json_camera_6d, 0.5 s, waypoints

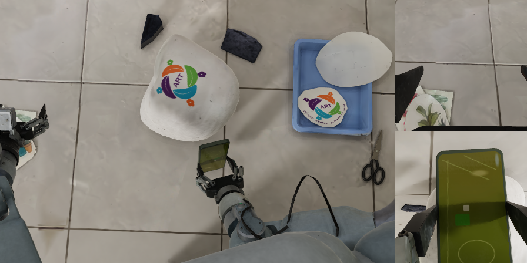R 39 75 1251, -26 -55 79, -96 23 -15, 73. L -419 -65 1183, -2 -66 75, 100 -1 2, 101. Camera 1362, 0 -21 -98
{"right": {"position": [0.039, 0.075, 1.251], "rotation": [0.101, 0.800, 0.592, -0.961, 0.233, -0.149], "gripper": 0.073}, "left": {"position": [-0.419, -0.065, 1.183], "rotation": [0.005, -0.751, -0.661, 1.000, -0.010, 0.018], "gripper": 0.101}}

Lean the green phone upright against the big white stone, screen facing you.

{"right": {"position": [0.032, 0.070, 1.267], "rotation": [0.171, 0.775, 0.609, -0.961, 0.267, -0.070], "gripper": 0.060}, "left": {"position": [-0.419, -0.065, 1.183], "rotation": [0.005, -0.751, -0.661, 1.000, -0.010, 0.018], "gripper": 0.101}}
